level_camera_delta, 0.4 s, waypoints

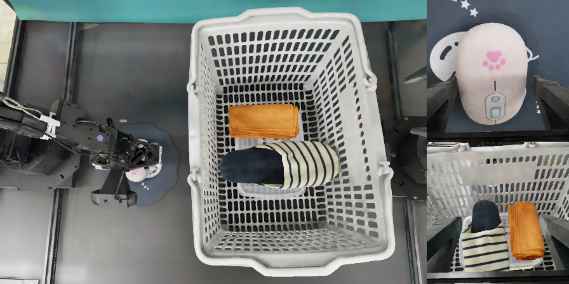R 254 408 150, -93 36 2, 2 0 100, 63. L -226 767 139, -3 100 -1, -100 -3 2, 63. Camera 799, -4 97 24, 100 4 0

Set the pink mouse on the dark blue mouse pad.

R500500500500500500500 L505431500500500498501
